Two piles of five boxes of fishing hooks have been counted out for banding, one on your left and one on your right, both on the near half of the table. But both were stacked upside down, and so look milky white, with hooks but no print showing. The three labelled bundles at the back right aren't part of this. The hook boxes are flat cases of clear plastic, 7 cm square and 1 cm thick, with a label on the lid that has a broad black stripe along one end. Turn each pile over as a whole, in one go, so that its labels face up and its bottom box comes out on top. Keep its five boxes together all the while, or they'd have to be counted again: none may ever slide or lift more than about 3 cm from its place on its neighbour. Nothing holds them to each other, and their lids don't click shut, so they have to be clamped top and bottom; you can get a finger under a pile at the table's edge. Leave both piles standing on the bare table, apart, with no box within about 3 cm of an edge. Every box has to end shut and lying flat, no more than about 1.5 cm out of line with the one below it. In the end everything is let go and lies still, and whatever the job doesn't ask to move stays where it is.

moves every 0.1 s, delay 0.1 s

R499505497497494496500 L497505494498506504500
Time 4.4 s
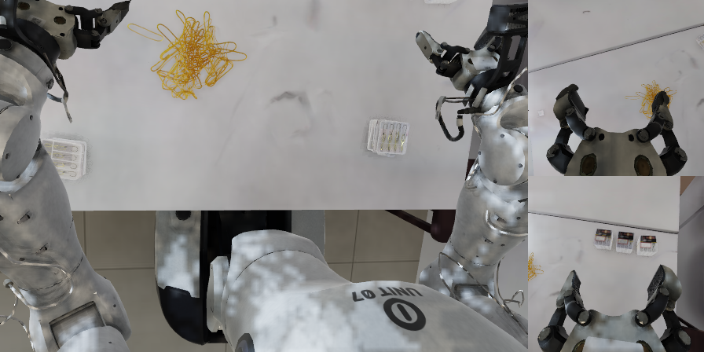C605 R608636285491559580599500511121e623631164 L467633293531559574593498463120e458624172

R498510493493487493500 L493511488495512509500
R500511493492485491500 L489514486494514511500
R502510494493485491500 L489514486494514511500
R501511493492485491500 L490514485494514511500
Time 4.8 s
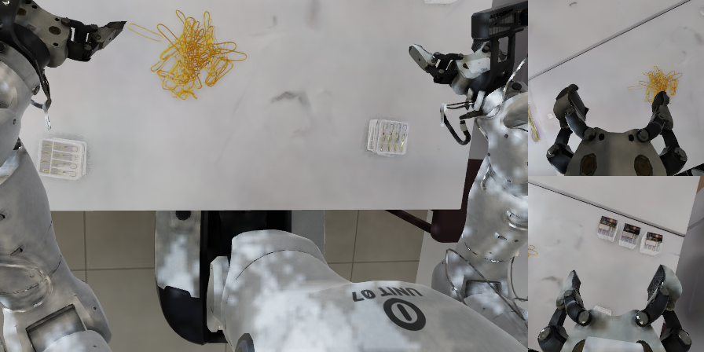C605 R607640283483567572595493529121e629629166 L465637289535567565585505448120e452621172

R500512493492486491500 L491514485494514510500
R499511493493485491500e532485512 L490515485494514510500e462474499
R499511493492485491500e535482513 L490515485494514511500e458469499
R502511493492485490500 L489516483493515512500
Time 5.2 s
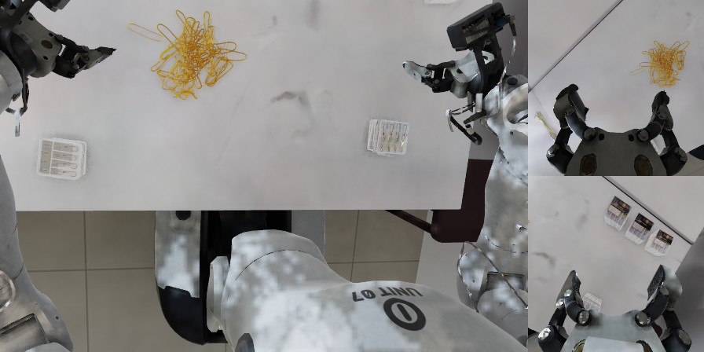C605 R606645279477578558584485553121e640624172 L461643282536579550570513429120e439613173

R500511493493484490500 L491515484494515511500
R500511493492484490500e526480517 L490514485494514511500e473471505
R500511493492485491500e528477519 L491514486494514511500e471467507
R503511493493485490500 L489515484493515511500
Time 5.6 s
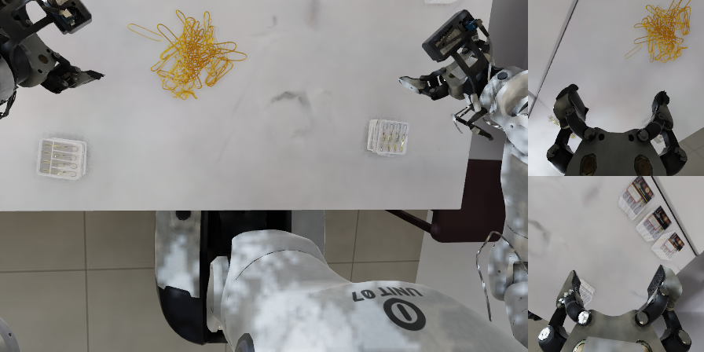C605 R605649276476586546569482570121e648619178 L458647277534586537553515417120e429604174

R501511493492485491500 L490515484494515510500
R499511493492485491500e515481521 L490513486494514510500e483474510
R500510494493485491500e516479522 L491513486494514511500e481467512
R502511493493484490500 L488513485494515512500
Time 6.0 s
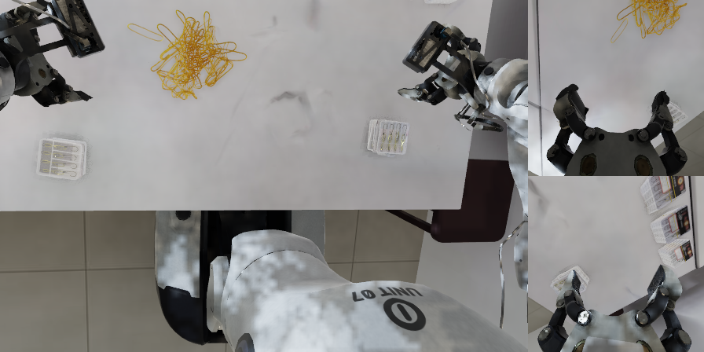C605 R605654272479593531550483585121e653612185 L455653270527594523533513406120e422593177

R500511493492485490500 L491513485494515511500
R499510494492485491500e505485523 L489513485494514511500
R498510494493485492500e510476525 L489512485494515511500e490462520
R503505498496491494500 L492507491497509507500
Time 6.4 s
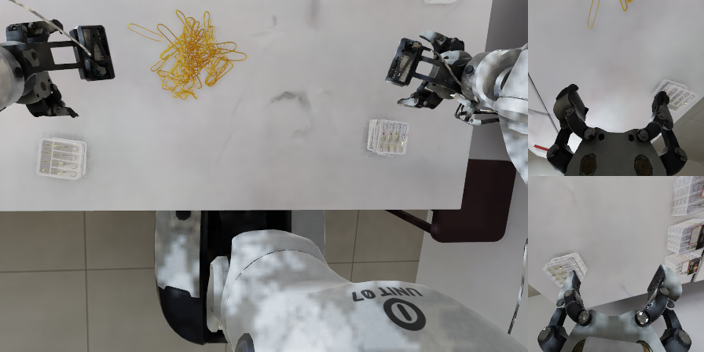C605 R605659269486598516527488595121e655607193 L451659264516598510510508401120e416580183

R502505498496492495500 L493505493497507506500
R501506496495491494500 L495507492497509506500
R499506496495491494500e503484517 L494507492497509506500
R501502499498494496500 L495503496498505504500
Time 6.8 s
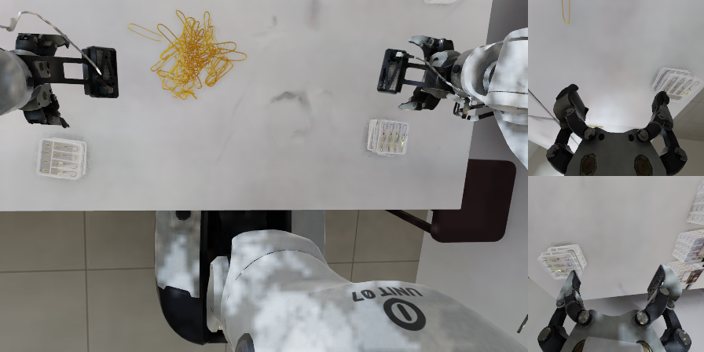C605 R604662267492599508514493599121e657602199 L449662260508600504497504400120e414572188

R502502500499496497500 L496502497498504503500
R501504498498495497500 L496503496498505504500
R500504498497494497500e502486512 L495504496498505504500
R500503498497494497500e502485513 L497503496499505504500
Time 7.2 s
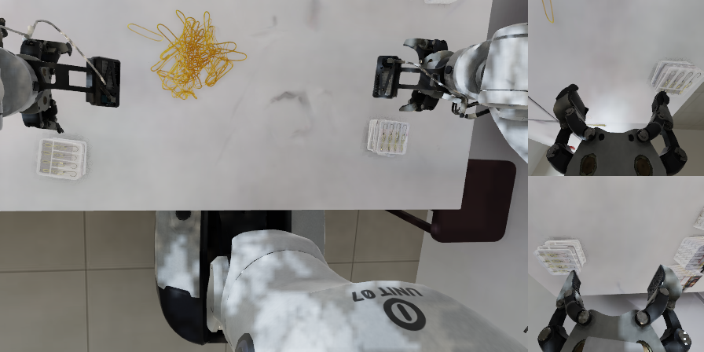C605 R604663266496600505506496600121e657598203 L448664258503600500490500400120e414568192

R502502499498495496500 L496503496499505504500
R501503499498496497500 L497503496498505503500
R500502500499498499500 L498501498499502501500
Re502492505 L498499501
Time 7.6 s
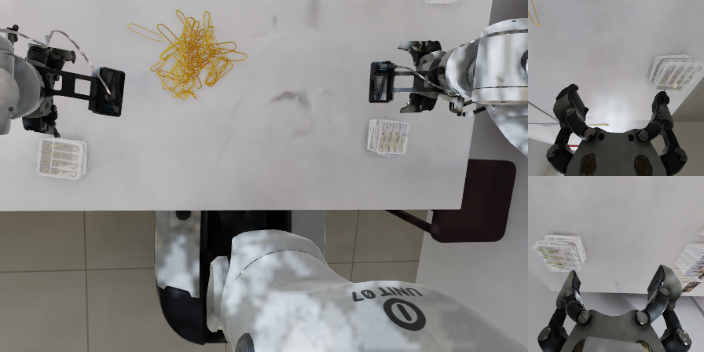C605 R605664265500600501500499600121e657595206 L447665256498600497484497401120e414566194

Re502492504
R502499501
hold
hold
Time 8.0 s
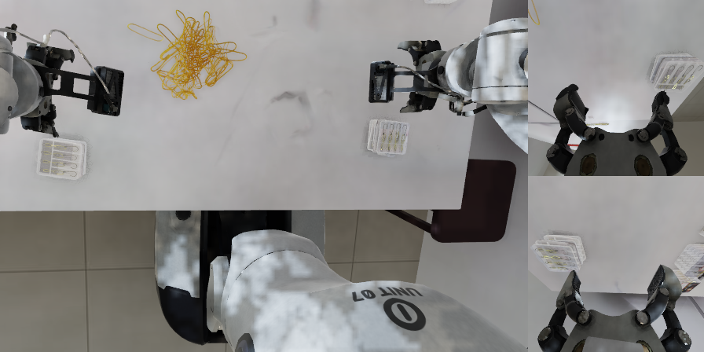C605 R605664265500600502500498600121e657594207 L446665256498600498484497401120e415566195

hold
R501515500 L500515500
R503529499 L500530500500499500500
R502530496 L500530496
R501530496e497499505 L500530496499498500500
R501533498e496498507 L499534498
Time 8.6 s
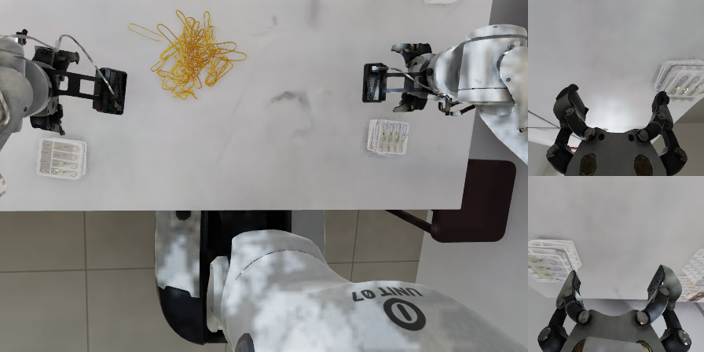C605 R605674265500600502500498600121e656596206 L446674257498600499485498401120e416569197

R504524499 L500527496
R501516497 L499518494
R499514495 L500515494e503501507
R499511490e502496501 L500511490e501497504
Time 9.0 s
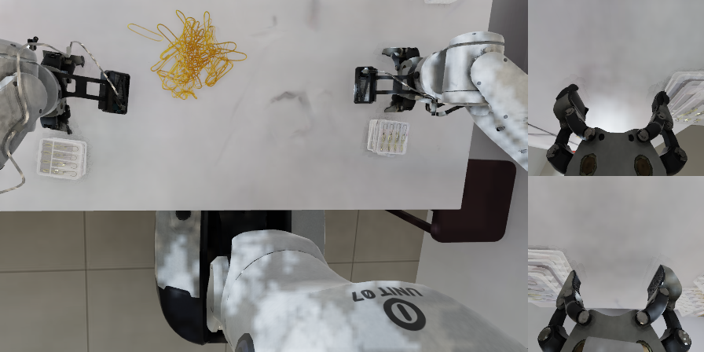C605 R606682265500600502500498600121e655596207 L446683256499600499486498401120e417573199

R499505488e504493501 L499503490
R501499490 L499499490
R500499490 L499500489
R496500480500496500500 L498501486
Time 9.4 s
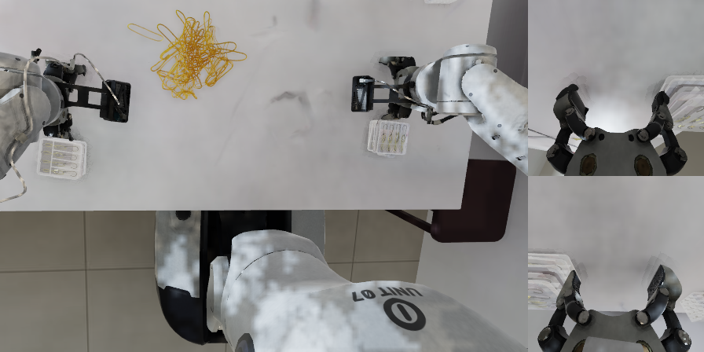C605 R606684260500600502500498600121e658595206 L445685252499600498486498401120e417571198

R493501469499492499500 L497501483
R492501463499491500500 L497501480
R494501464499492500500 L498501478
R496501464499492500500 L498501478
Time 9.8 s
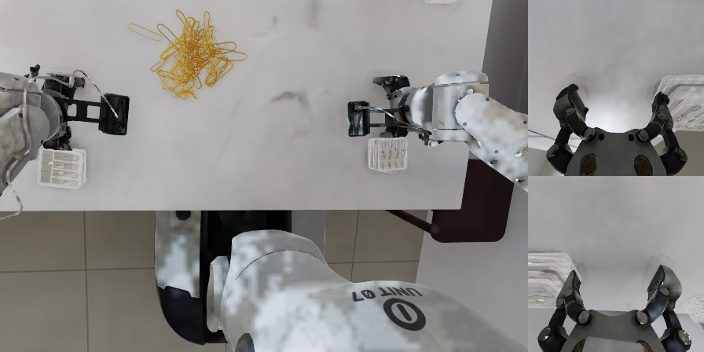C605 R605684250501600502490498600121e660594202 L445685246498600499486499401120e415569195

R497501464500492500500 L497501478
R498501463499492501500 L497501478
R498501462499492501500 L498501478
R499501477499495500500 L499501485
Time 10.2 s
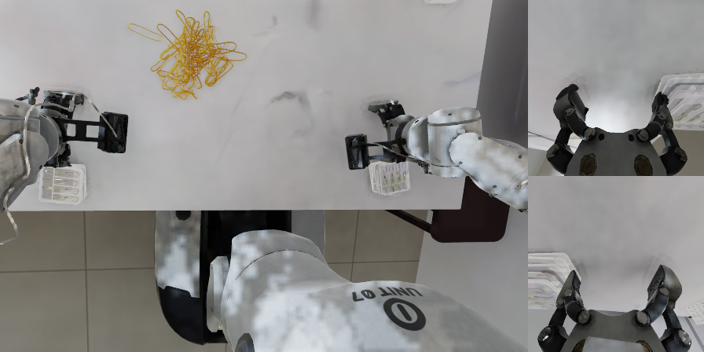C605 R604684235500600502478498598121e665592195 L443685238498600499486499401120e414566191

R498501478499496500500 L499501487
R500500479500496500500 L499501487
R500501475499495500500 L498501485
R500500485 L499501490
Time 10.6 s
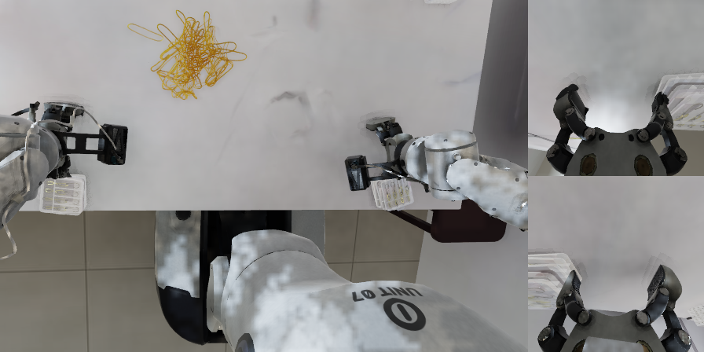C605 R605684228501600502473498596121e667590192 L443685234498600499486498401120e413564189

R499500488499498501500 L500501492
R500500488500498501500e503494498 L500501493
R500501487499497500500e503494499 L499501492
R500500490 L499500493
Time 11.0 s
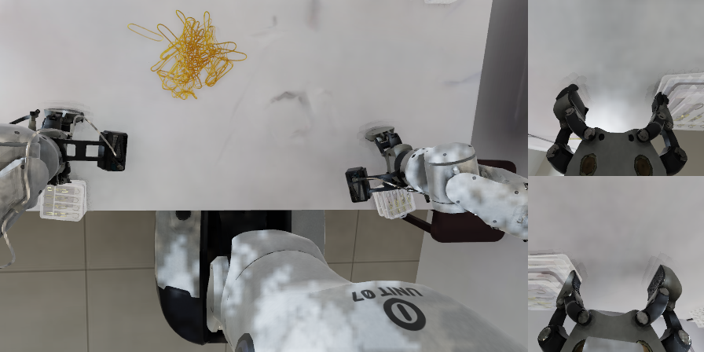C605 R605684223500600501470499596121e668589190 L443685232498600498486498401120e413563187

R500499493500498500500 L500500493
R501500492 L500501494
R501501491500498500500 L500501494
R500501491 L500501494
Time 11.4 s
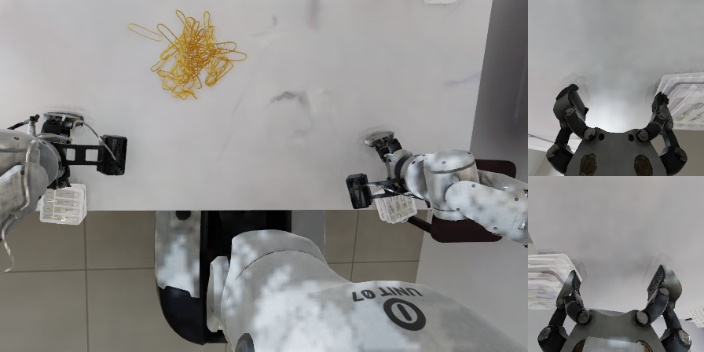C605 R605684220501600502468498595121e669588189 L442685230498600498486498401120e413563187

R499500493 L500501495
R499500496 L500501497
L500500498
L500500498
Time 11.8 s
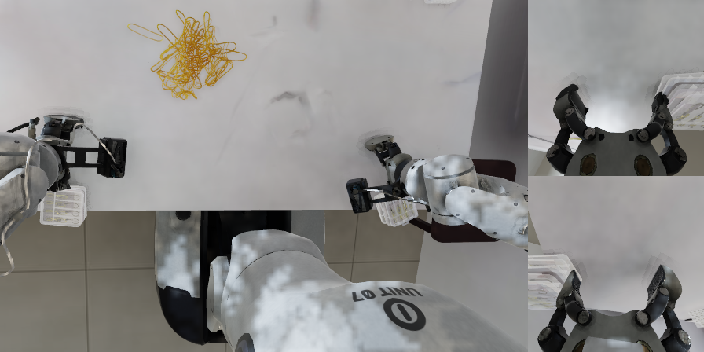C605 R605684218501600502467499594121e669587188 L442685229498600498486498401120e412562186

L500500498
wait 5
R501500496 L500500495
R503500492 L499500491
R502500494 L499501493
R501500498 L499501498
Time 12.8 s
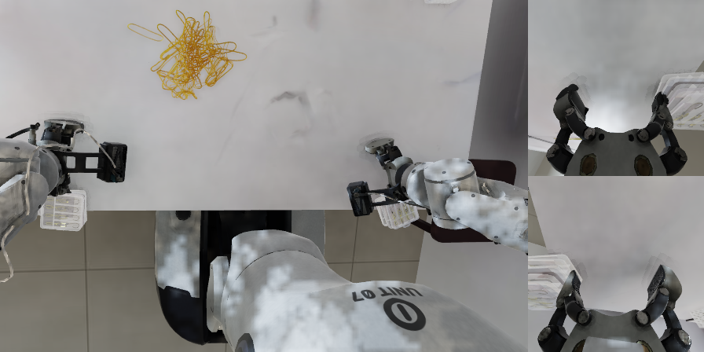C605 R606684216501600501467499594121e671585186 L442685226498600498486498401120e412561184

R498486507503500508500 L503483508504499500500
R496471513507500515500 L506467516509498499500
R501465514510501516500 L505457514514499498500
R502467509510501515500 L502456505515499498500
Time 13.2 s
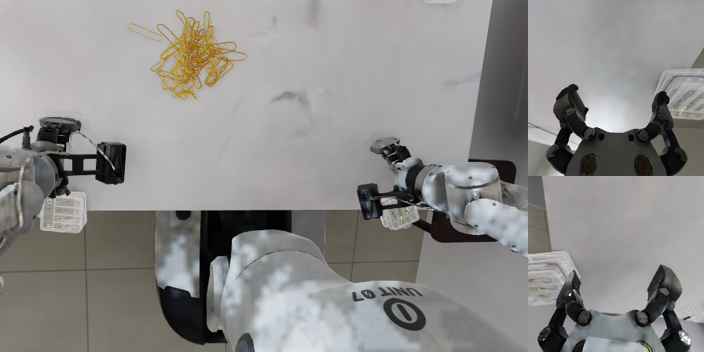C605 R604677219485599507468489594121e673579180 L443677229499600506487506401120e412556180

R505470503509502515500 L499460492515499498500
R506471500509502516500 L498465485516499498500
R510475494510503515500 L496474475515498498500
R511478490509504515500 L496480472514498497500
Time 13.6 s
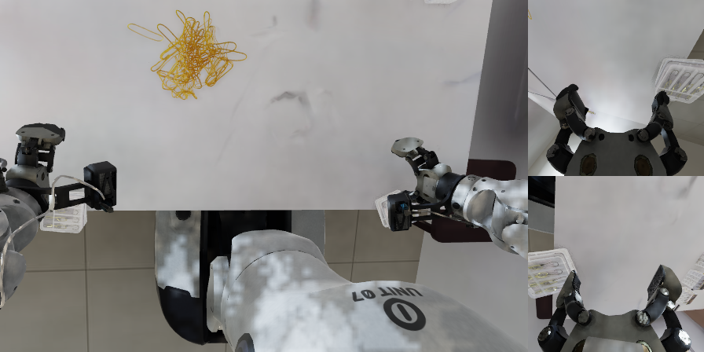C605 R605663220459588523476466591121e676561163 L443660226501594533489533406120e415539165

R512481484508504515500 L496487469513498497500e513469487
R514482484509505514500 L495492468514498498500e510476496
R517487480508506513500 L495497465513499499500
R517489477509506513500 L494500466513498498500
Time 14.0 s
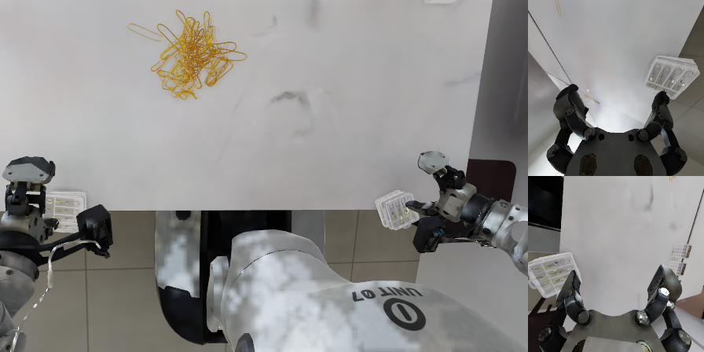C605 R608656215443575535490451587121e673549152 L442656217504586551490551415120e419530160

R519494472510507511500 L492503468513497498492
R520498468511509509500 L493507468513498499492
R519503465512510506500e501498505 L495510468513498499490
R518507463513510503500e505507510 L496512469513498498494
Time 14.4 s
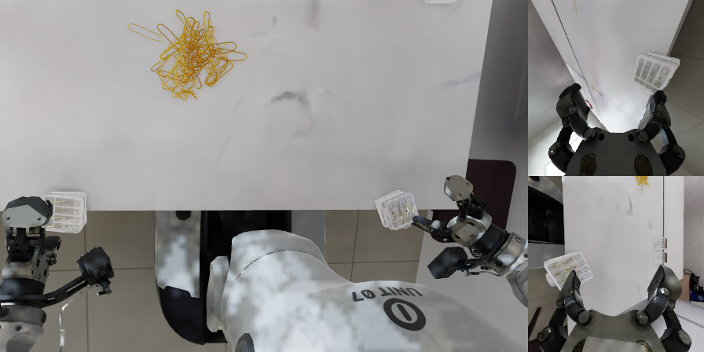C605 R617651204438553558510433573121e671544149 L440656204503570571494571430112e416536163

R509508473505505501500 L498510481507500498500
R506511474506505498488 L499514484507500499491
R508511473513507495488 L498515484513499499491
R505513476506505497491 L498514488510499499494e508525448
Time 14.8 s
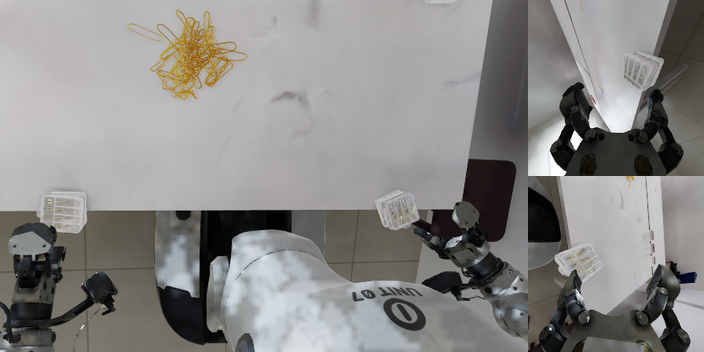C605 R620654195444545569515423562115e672547150 L439659197504563577494578437103e414547162

R501517481506504495489 L501522491514498498491e522535422
R503520482513506491491e477530435 L502528493517498498492
R502530484517507488483e461543416 L500531496519497498488
R497536490519508487487e448554413 L497528500517496499492e583564417
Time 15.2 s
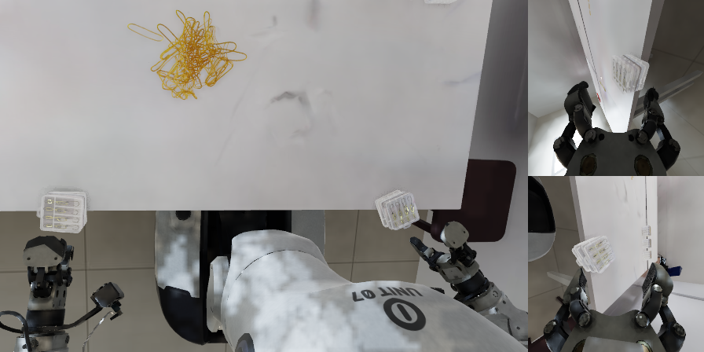C605 R622659186450543576511417554100e670556143 L441668192506548587496588452092e425560136

R492531497515506491492e453549433 L491516503511496501495e560544454
R489530503513505493494e451550448 L490511504510496501500e554541474
R494524506512504493495 L494509505511498500500
R500520504510504493500 L493509504510497501500
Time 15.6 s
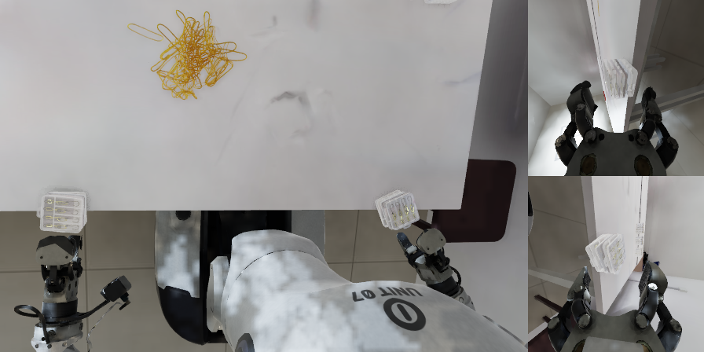C605 R619671183460531586502406535087e652572118 L442675191506531595498595469086e452580116

R501513503506502496500 L493506504507498501500
R502509506508502497500 L493503505508498500500e538534505
R501507507511502497500e425539478 L495502507510498500500
R503507508511504497500e421543486 L494503507510496500500
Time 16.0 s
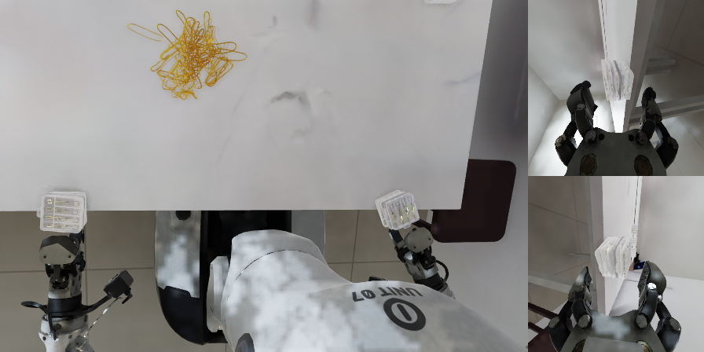C605 R617675183460522589499403523086e634584109 L441677193505520598499598480086e468594117

R507506508508504497500 L495502506507498501500
R506503509509504499500 L495501506507498501500
R502500508510502501500e456536514 L495499508509498500500
R503500510511503502500 L496499509509498499500
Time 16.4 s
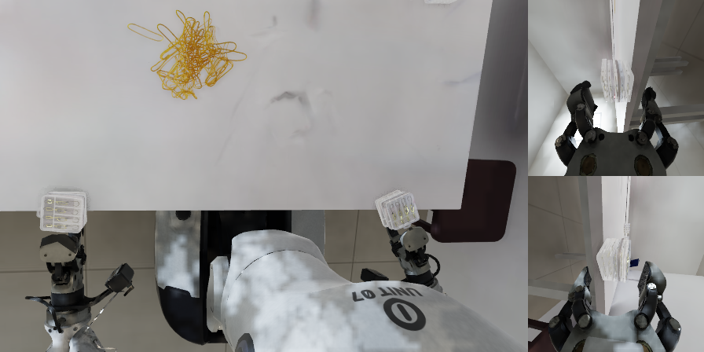C605 R616676185462512592499401513086e614596108 L441678194505511599499599489086e475603122

R505500509509503501500 L496499508507499500500
R504501506505502500500 L497500504504499501500
R504501503 L497500502
R503500501 L497500501
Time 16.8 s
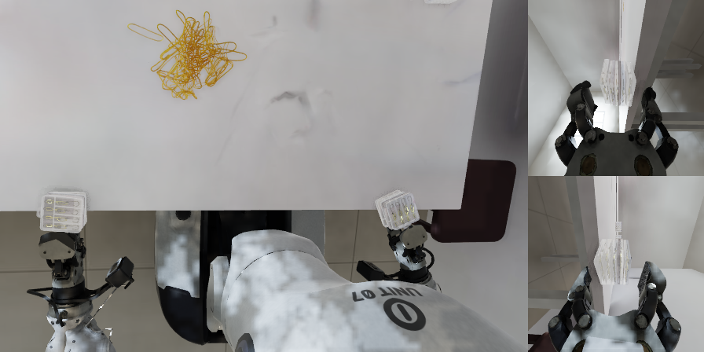C605 R616676187464502593501400503086e605605112 L440678197504503600499600497086e478610127

L498500501
hold
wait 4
R500501502500500500488 L499500502500500500488
R499501504500500500488 L499500504500500500488
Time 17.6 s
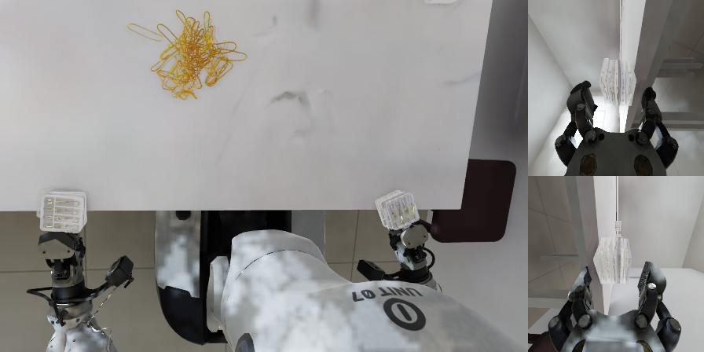C605 R617676188464502593500400502082e605605113 L440678197503503600499600497082e478610128

R499501506500500500492 L500500506500500500493
R498500506 L501500507
R499500504500500500465 L501500504501500499465
R500500501500500500466 L502500502500500499465
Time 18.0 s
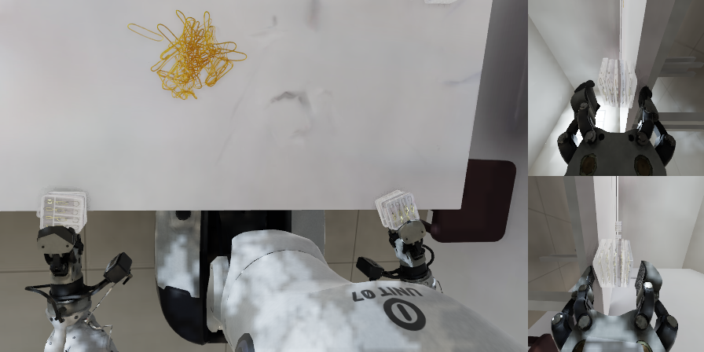C605 R616676189464502593500400502064e604606113 L439677199503503600499600497063e478611128

R501500500500500500477 L502501500500500499477
R500500500500500500483 L502500500500500500484
R500500500499500500483 L501501500500500500484
R500500500499500500483 L501500500500501500484
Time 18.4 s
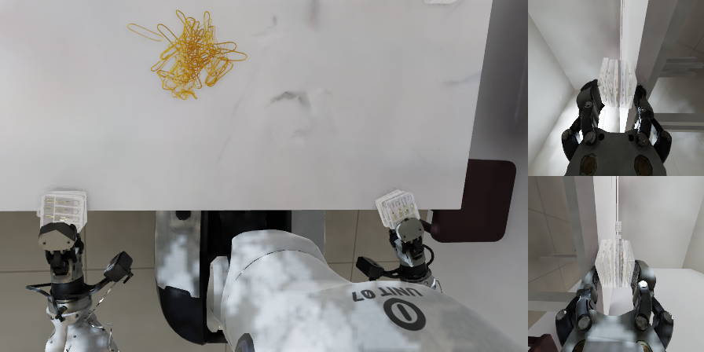C605 R616676189464502593500400502058e604606113 L439678199503503600499600497057e478610128

R505489499497502500490 L501492498498501500490
R509477499495503499490 L500484498497500500490
R520477501495507498490 L498481500496500500490e517487485
R530483504494511498490 L497483504495500501490e517489488
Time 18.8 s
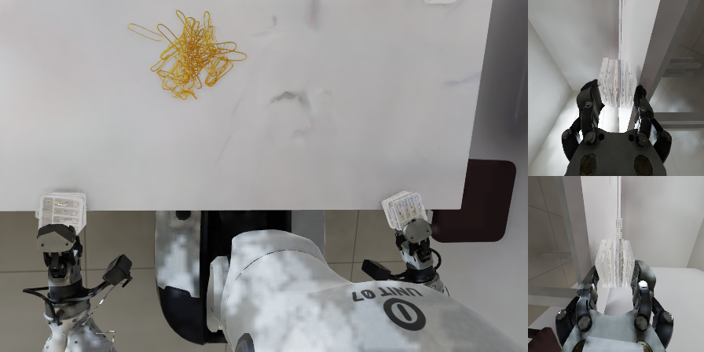C605 R621670190469508595500400508058e601601110 L440674199504507600500600493057e481607124

R532486506494512498490 L494483507495499502490
R532486506495511498490 L494483509494500501490
R533487507495512499490 L494483510493500501490
R533488507495512499490e490493498 L494483511493500502490
